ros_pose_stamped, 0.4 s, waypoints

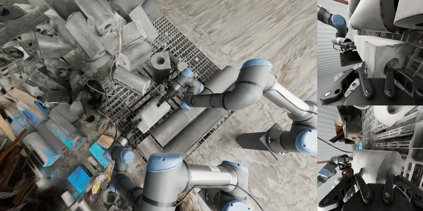R 645 164 126, -9 83 -54, 5 -54 -84, 68. L 635 356 130, 25 -85 -46, -13 44 -89, 57. Camera 458 331 1204, 17 -14 -97, -61 -79 1
right_pose: {position: {x: 0.6452, y: 0.1639, z: 0.1255}, orientation: {x: -0.878, y: -0.043, z: 0.025, w: 0.477}}
right_gripper: {position: 0.0676}
left_pose: {position: {x: 0.6351, y: 0.3562, z: 0.1301}, orientation: {x: -0.121, y: 0.846, z: -0.513, w: 0.077}}
left_gripper: {position: 0.0574}

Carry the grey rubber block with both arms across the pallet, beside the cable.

right_pose: {position: {x: 0.6474, y: 0.2028, z: 0.1233}, orientation: {x: -0.877, y: -0.063, z: 0.036, w: 0.476}}
right_gripper: {position: 0.0442}
left_pose: {position: {x: 0.6293, y: 0.3944, z: 0.1283}, orientation: {x: -0.139, y: 0.843, z: -0.512, w: 0.087}}
left_gripper: {position: 0.0367}
